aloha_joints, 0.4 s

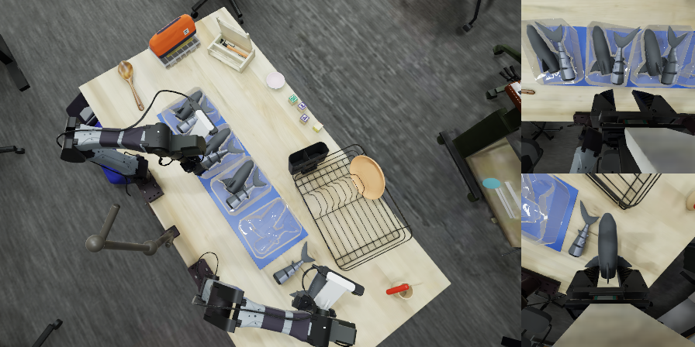R joints -49 104 88 -71 -13 -77, 263 -481 121, 21 12 -97, 48 -88 0, 47. L joints -34 69 60 -68 -9 -33, 213 140 147, 27 0 -96, 1 -100 0, 57. Camera 180 -306 1258, 16 24 -96, 82 -57 0
[-0.585, 1.197, 1.053, -1.188, -0.151, -0.569, 0.61, -0.854, 1.816, 1.544, -1.248, -0.233, -1.343, 0.51]

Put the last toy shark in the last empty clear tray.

[-0.599, 1.184, 1.110, -1.261, -0.169, -0.574, 0.61, -0.702, 1.591, 1.380, -1.229, -0.215, -1.131, 0.04]
